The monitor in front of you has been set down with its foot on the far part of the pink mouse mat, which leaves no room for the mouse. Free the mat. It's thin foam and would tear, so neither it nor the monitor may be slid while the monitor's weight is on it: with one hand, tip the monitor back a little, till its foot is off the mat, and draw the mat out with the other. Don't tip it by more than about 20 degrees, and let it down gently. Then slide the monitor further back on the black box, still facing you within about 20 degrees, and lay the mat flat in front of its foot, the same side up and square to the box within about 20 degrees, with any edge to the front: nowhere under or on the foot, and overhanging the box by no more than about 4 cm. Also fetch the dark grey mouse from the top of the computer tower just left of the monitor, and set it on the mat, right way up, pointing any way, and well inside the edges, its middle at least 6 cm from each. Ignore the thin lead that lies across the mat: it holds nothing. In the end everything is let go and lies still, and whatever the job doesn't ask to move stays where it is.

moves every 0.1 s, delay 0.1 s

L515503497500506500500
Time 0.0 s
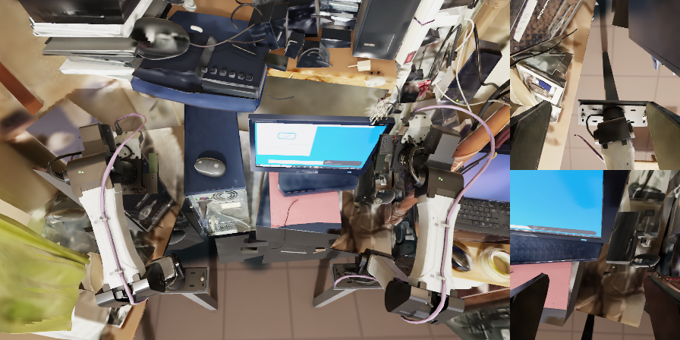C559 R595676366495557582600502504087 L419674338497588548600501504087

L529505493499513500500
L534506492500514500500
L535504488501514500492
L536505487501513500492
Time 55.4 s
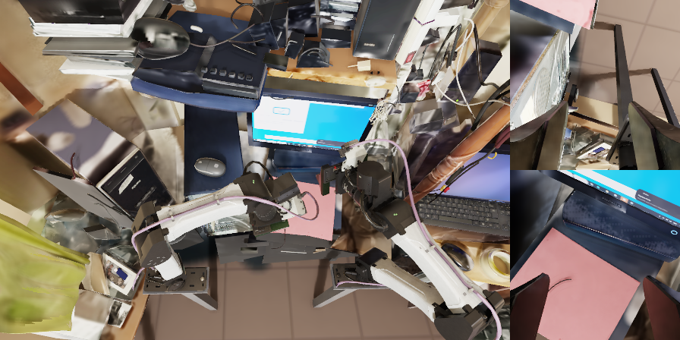C559 R553688360465539585593501538086 L500710326519598510524505403058

R475492496501493502500 L484468487500486492500
R474490497502493502500 L482467489501486490508
R468488495503490503500 L479468491501484490508
R458483493504486504500 L473466491502482489506
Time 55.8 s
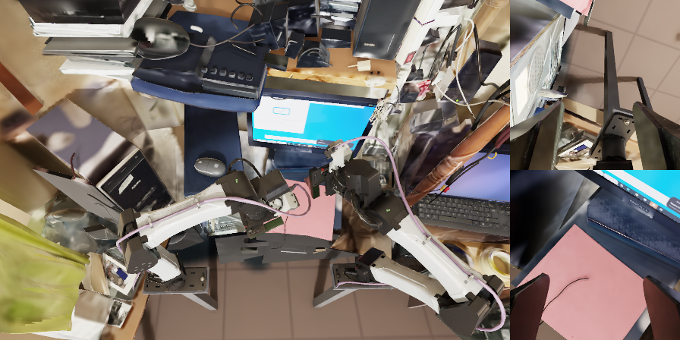C559 R541688358454541579587500550086 L495701323525596513537503407068

R468483497504490504500 L478472491502486491500
R467483496504489504500 L474476492502485492500
R463482495505487504500 L470480494503484495500
R454481492505483504500 L463479496504481495500
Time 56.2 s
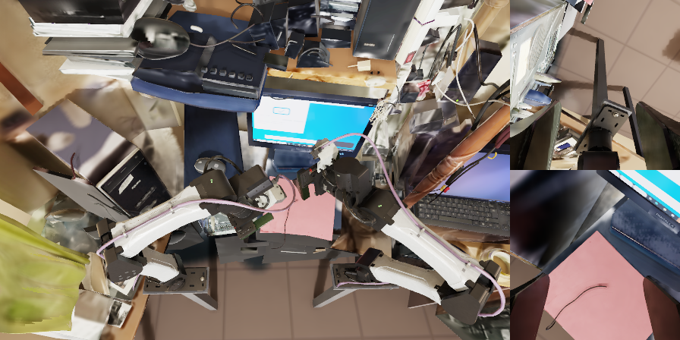C559 R531685357445540573580501560086 L488693322530594518549501413069

R465484494505487504500 L469484496504485496500
R465484495505487504500 L464488498504484496507
R463483494505486504500 L459493499504483497507
R454481493505483504500 L451494500504481497505
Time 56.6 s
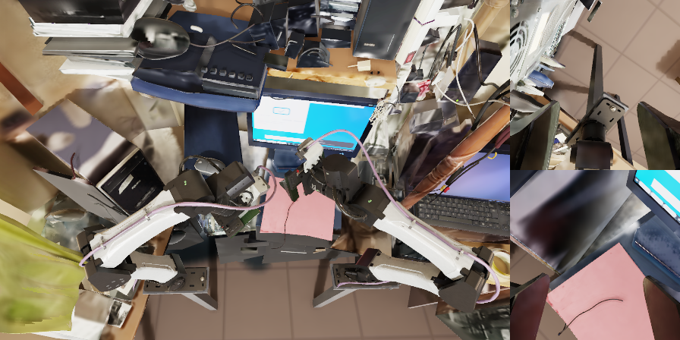C559 R522683355436539567572501569086 L480688322531592525559502420073

R463484494504486504500 L460496498504486498500
R465486496504486504500 L461497498504486498500
R464486496504486504500 L459499499503486498500
R457485496504484505500 L453500501504484498500
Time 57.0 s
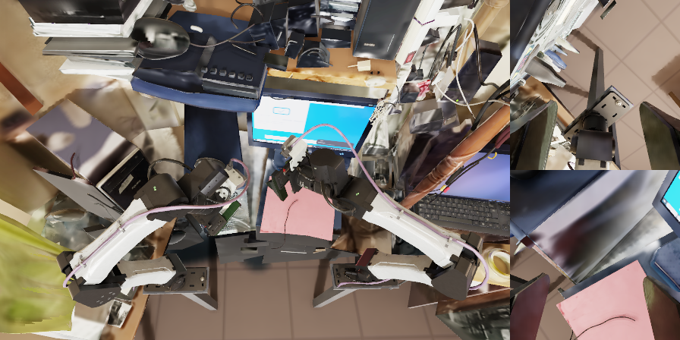C559 R511681355428538558563501578086 L468686324530589534572502430076

R463488495504486504500 L462499498504488498500
R464489497504487504500 L464499495504491497507
R463488499504489504500 L463500497503491497507
R457488501504489505500 L457500498503489497505
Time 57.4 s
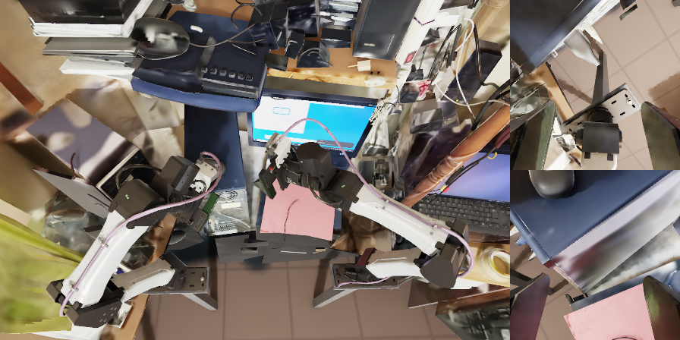C559 R499679355420537548552501586086 L452684327523587544585504448082

R465490500503491504500 L469500495503495497500
R466492502503491504500 L472500494503497497500
R464492503503490504500 L472499495504498496500
R461492505503490504500 L469498497505495495500
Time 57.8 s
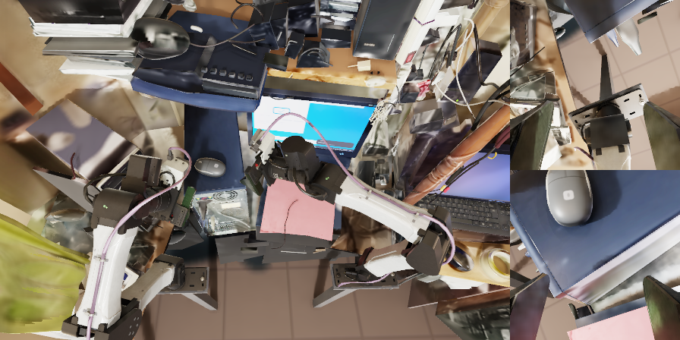C559 R490678357417536542546501589086 L439683327518585549592503462083

R466495503503491503500 L478497497506500496500
R470496501502492503500 L495497498506507497500
R473495500503492504500 L506497499505510498500
R474494501503493504500 L510497500504509498500
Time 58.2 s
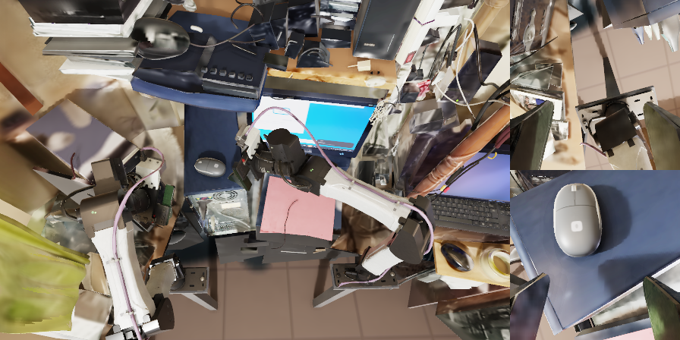C559 R480678359414535536539501592086 L429682327515584553595502470083

R477496500502493503500 L509497500503506498500
R480497500502494503500 L508497501503504498500
R483497499502495502500 L507497501503503498500
R484498499502495502500 L505497501503503499500
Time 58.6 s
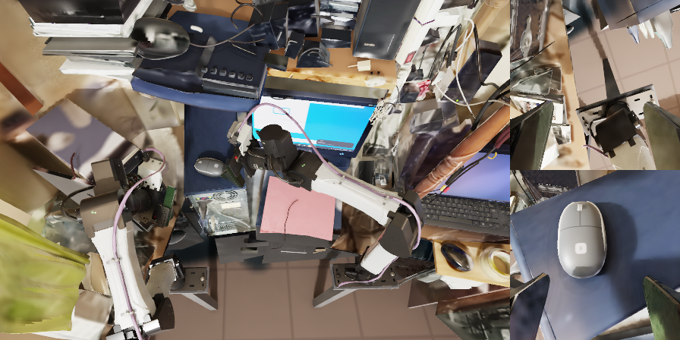C559 R476678361412534533535501594086 L430682327517583553595501467083

R484498499502495502500 L504498500503502499500
R485500498502495502500 L502498500
R487501498501496501500
R489501498501497501500
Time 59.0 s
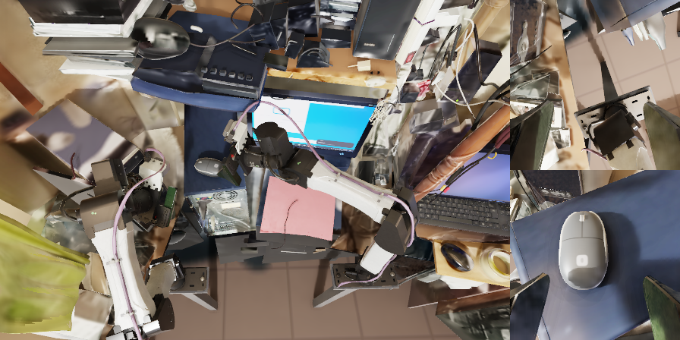C559 R473677361411533531533501594086 L432682327520582554594500465083

R491500498502497501500
R493501497501497501500
R494502497
R494502497
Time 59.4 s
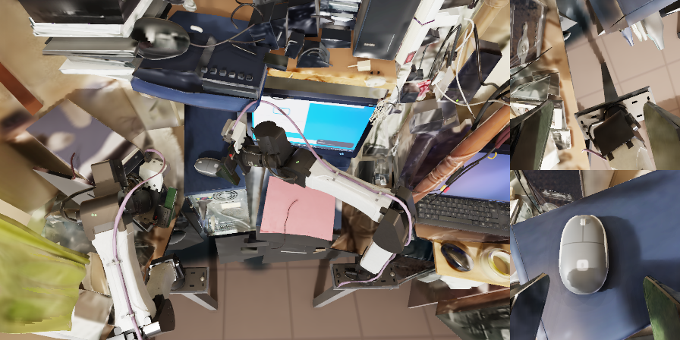C559 R472677361410533530532501595086 L432682326520582554593500464083

R494502497
R494502498
R495500499
R497498500
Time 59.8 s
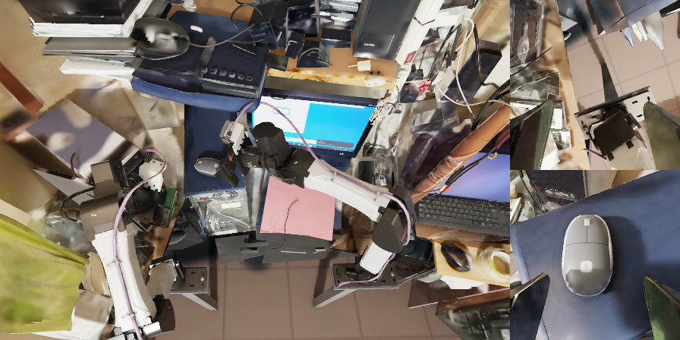C559 R471678361410533528530501595086 L432682326520582554594500465083

R499497500
R500498500
hold
hold
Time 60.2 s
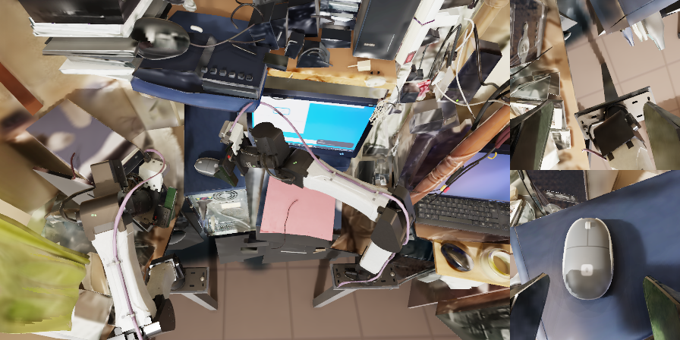C559 R470677361410532528530500595086 L432682326520582554594500465083

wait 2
R498502499
R496504499
R493505499
R492507501500501498500
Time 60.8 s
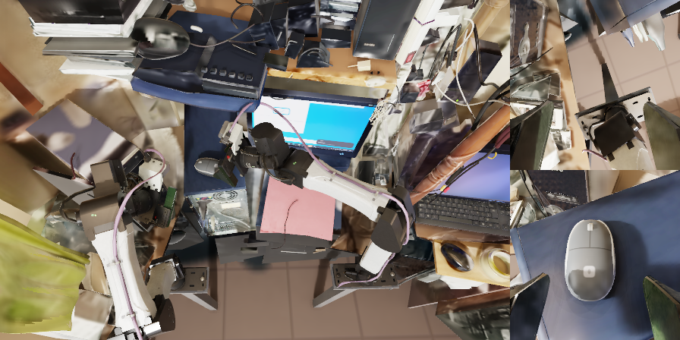C559 R470677360409532528529500596086 L432681327520581555594501465083

R492508502
R493507503
R494506504500502498500
R494506505500502498500
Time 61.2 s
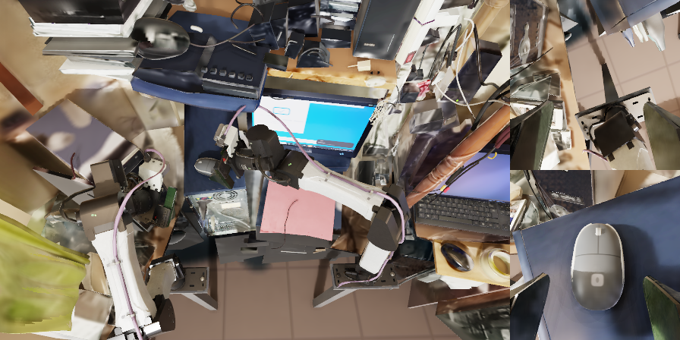C559 R467679359409532526528500596086 L432682327520581555594501465083

R493506505500503498500
R494508504500503497500
R494509505500503497500
R495509507500504497500
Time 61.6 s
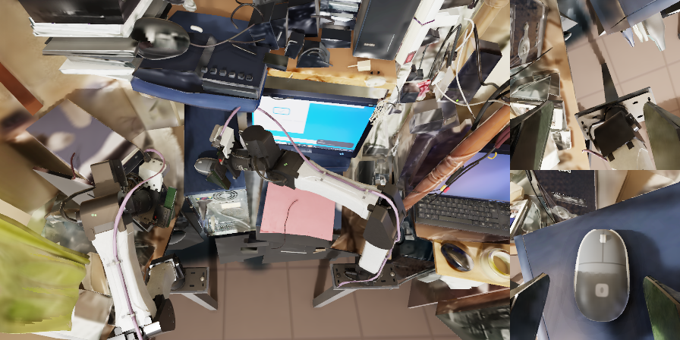C559 R464680359409533525526501596086 L432682327520582554594501465083

R495510508500504497500
R495511507500504497500
R495511507500504497500
R496511508500505498500
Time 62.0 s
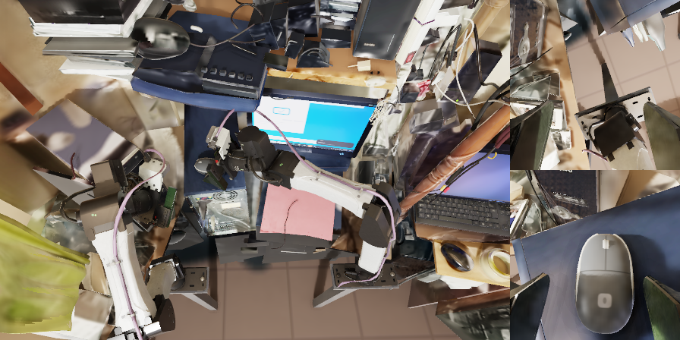C559 R462681359409534524526501597086 L432682327520582554594501465083

R496510509500505498500
R497508509500505499500
R498509509500505499500
R499510508500504499500
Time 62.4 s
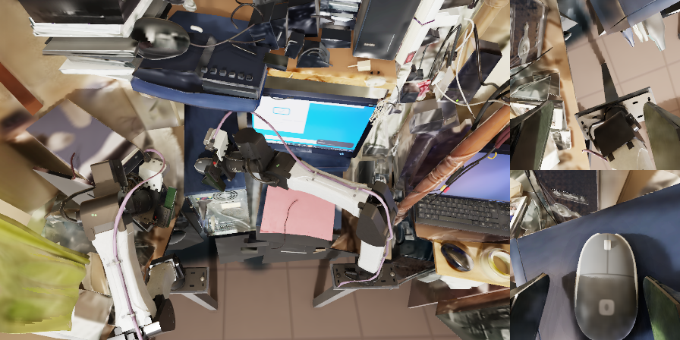C559 R461684359409535524526501597086 L432682327520582554594501465083

R500509508500504499500
R500513507500504499500
R501517507500504498500
R502519506499504497500
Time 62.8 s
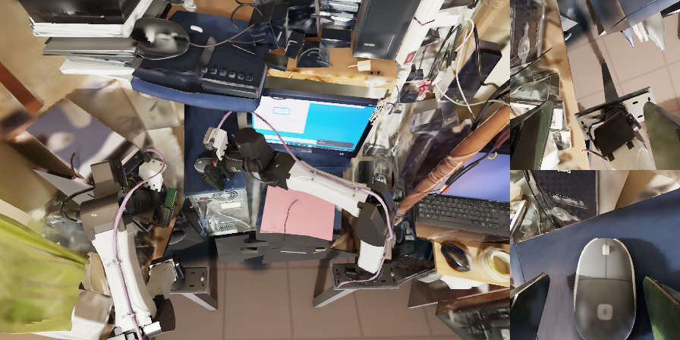C559 R460683360409532525526500597086 L432682327520582554594501465083

R503523506499504496500
R503525506499504496500
R503524506499504496500
R503521506499504496500
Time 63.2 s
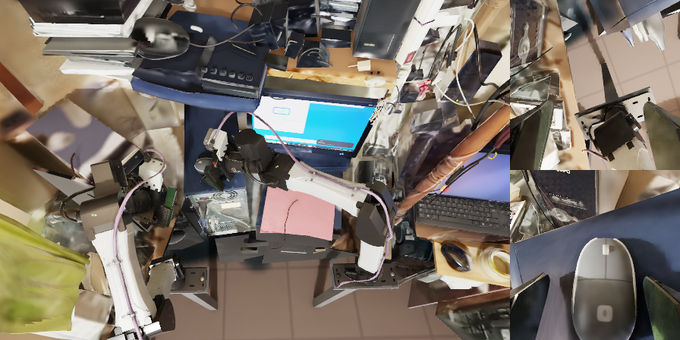C559 R460684360409532525526500597086 L432682327520582554594501465083

R503516506499504497500
R503515506499504497460
R503516505499504497460
R504517505499504496460
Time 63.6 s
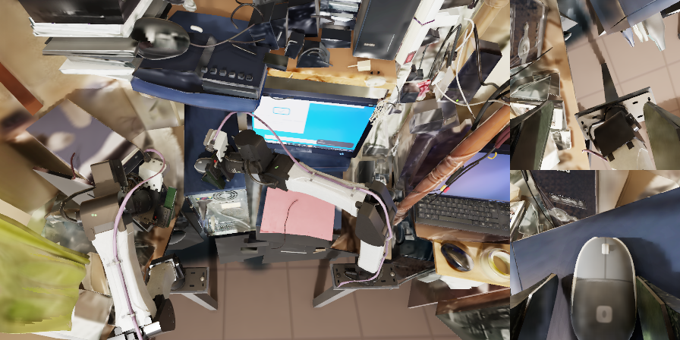C559 R459684360408532525526500597054 L432682327520582554594501465083

R504517505498504496460
R504517505498504496460
R504517505498504496460
R500500500500500500490
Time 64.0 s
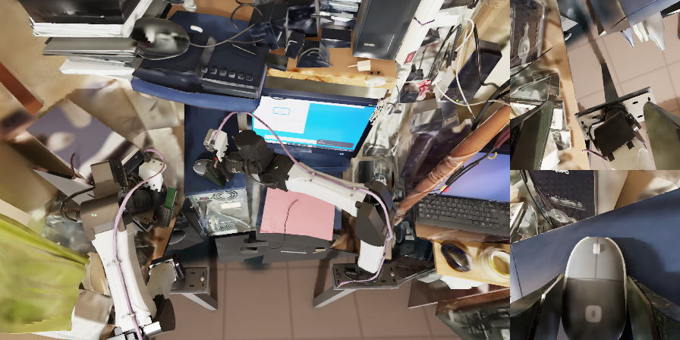C559 R459684360408531525527499596055 L432682327520582554594501465083

R500500500
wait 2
R502493499
R504485498
R508482496
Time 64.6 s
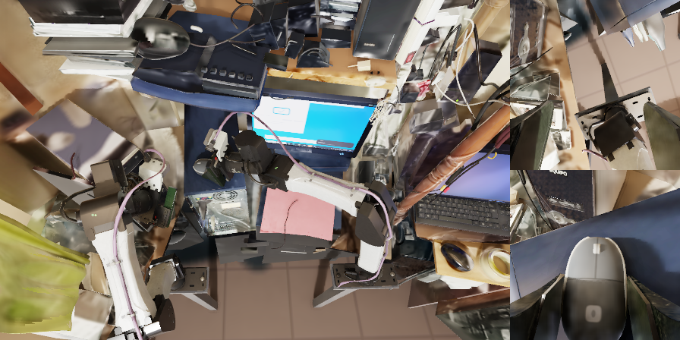C559 R459684361408531526527499596055 L432682327520582554594501465083

R511481494
R513479494
R515478493
R517476492
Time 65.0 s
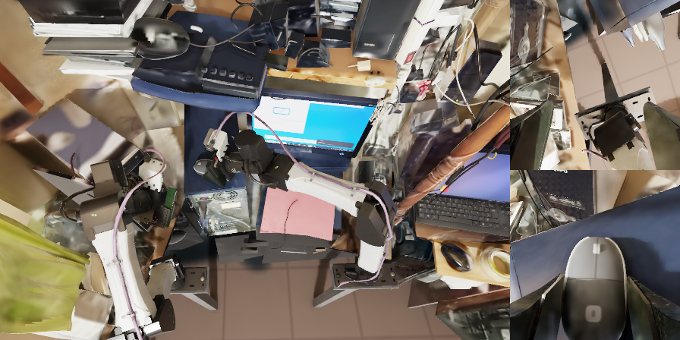C559 R460684360409532526527500596055 L432682327520582554594501465083

R518475491
R519474491
R517474492502500503490
R514474494502500503490
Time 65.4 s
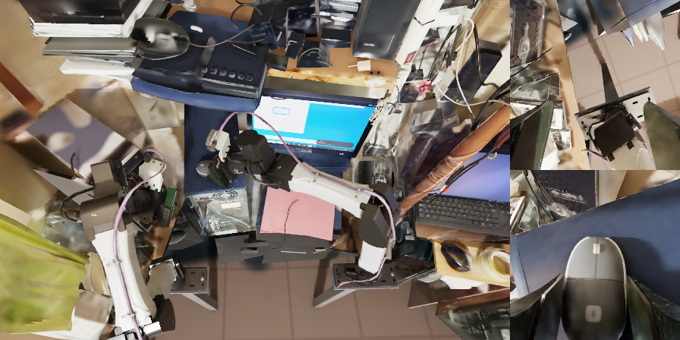C559 R462684359410534525527500596055 L432682327520582554594501465083

R511474496502500504490
R509474496502500504490
R509474496502500504490
R510474496502500504490
